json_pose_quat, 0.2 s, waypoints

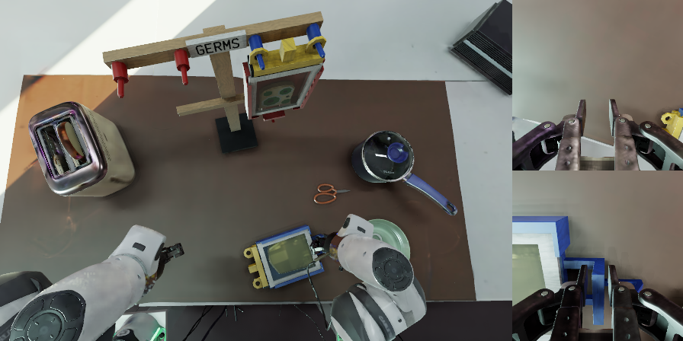R 352 -231 28, -1 5 -100, 30 -95 -5, 23. L 340 225 163, 0 1 -100, 39 -92 -1, 30. Camera 470 4 763, 15 -2 -99, 0 -100 2
{"right": {"position": [0.352, -0.231, 0.028], "rotation": [0.026, -0.988, -0.153, 0.002], "gripper": 0.023}, "left": {"position": [0.340, 0.225, 0.163], "rotation": [0.003, -0.980, -0.200, -0.002], "gripper": 0.030}}

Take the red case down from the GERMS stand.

{"right": {"position": [0.347, -0.233, 0.026], "rotation": [0.025, -0.987, -0.157, 0.007], "gripper": 0.024}, "left": {"position": [0.340, 0.225, 0.162]}}
